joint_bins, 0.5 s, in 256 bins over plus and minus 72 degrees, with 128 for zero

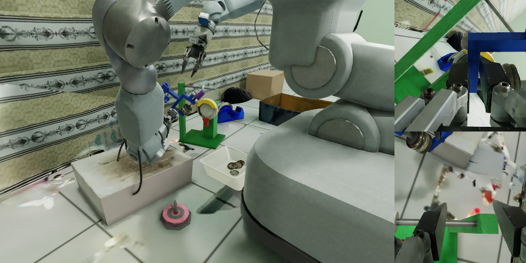R joints 22 51 -76 83 31 1 -50, 496 -21 340, -4 58 -82, 88 40 24, 45. L joints 37 -43 55 -63 -106 -21 61, 419 114 222, 52 -85 3, -57 -32 75, 10. Camera -261 684 518, 64 -65 -40, -71 -70 0

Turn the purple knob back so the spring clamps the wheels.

115 100 126 141 99 135 150 113 121 124 134 113 198 102 77 0
